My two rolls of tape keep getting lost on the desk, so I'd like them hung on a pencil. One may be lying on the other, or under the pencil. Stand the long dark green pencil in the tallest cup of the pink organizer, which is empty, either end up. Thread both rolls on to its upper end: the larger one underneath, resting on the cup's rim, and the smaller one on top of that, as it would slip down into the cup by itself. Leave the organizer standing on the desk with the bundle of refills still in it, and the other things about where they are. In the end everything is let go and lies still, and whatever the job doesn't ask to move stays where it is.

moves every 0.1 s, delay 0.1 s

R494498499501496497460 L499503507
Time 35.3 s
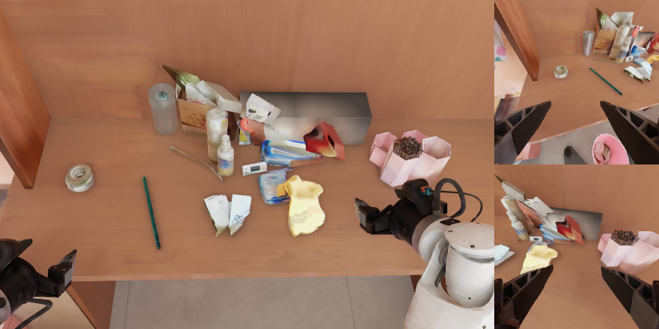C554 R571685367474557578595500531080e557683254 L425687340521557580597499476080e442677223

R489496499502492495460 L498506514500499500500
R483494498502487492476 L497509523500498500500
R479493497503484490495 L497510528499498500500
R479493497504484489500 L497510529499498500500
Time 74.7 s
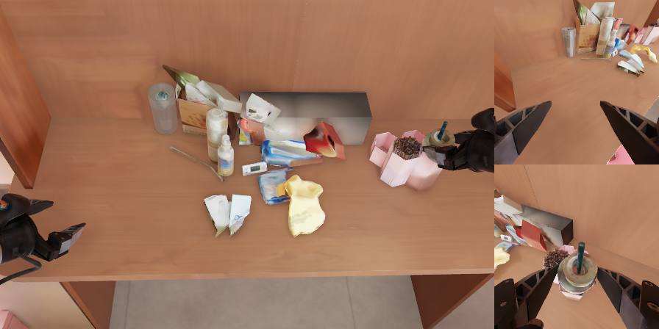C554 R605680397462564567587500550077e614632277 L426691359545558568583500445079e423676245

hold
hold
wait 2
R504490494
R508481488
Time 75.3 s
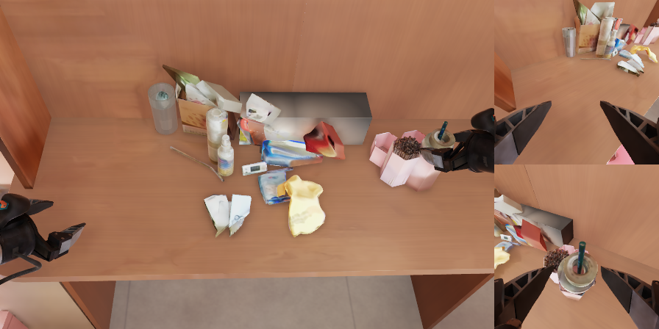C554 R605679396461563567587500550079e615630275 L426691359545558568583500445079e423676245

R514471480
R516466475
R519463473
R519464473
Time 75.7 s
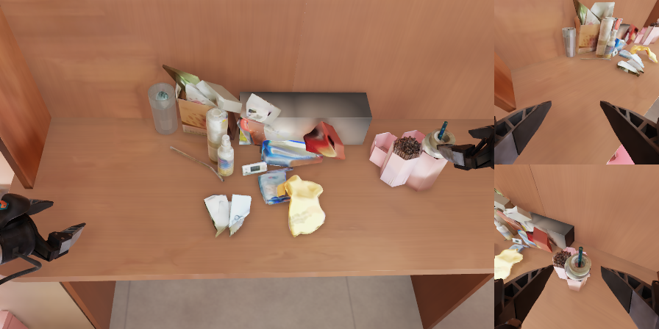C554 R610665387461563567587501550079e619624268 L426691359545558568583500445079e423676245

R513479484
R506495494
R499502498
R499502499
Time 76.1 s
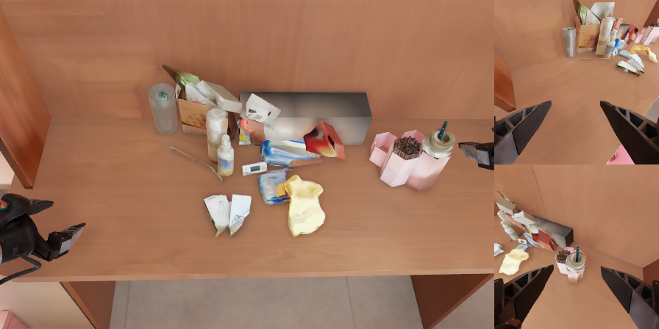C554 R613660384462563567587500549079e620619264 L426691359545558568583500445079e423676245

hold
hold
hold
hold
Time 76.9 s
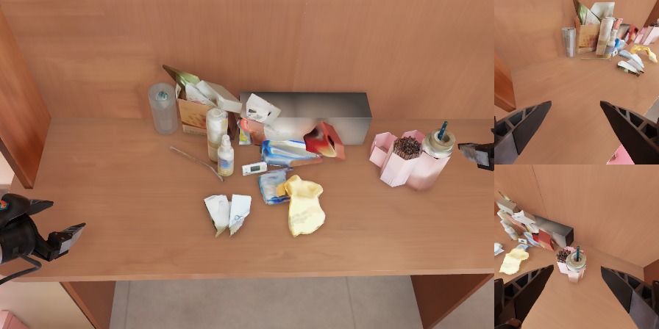C554 R613660383462563567587500549079e620619264 L426691359545558568583500445079e423676245

hold
hold
hold
hold
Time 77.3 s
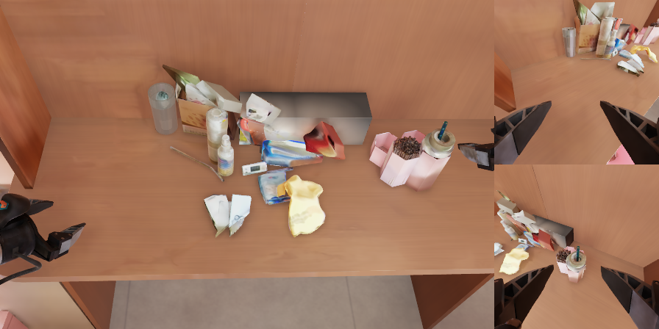C554 R613660383462563567587500549079e620619264 L426691359545558568583500445079e423676245

done
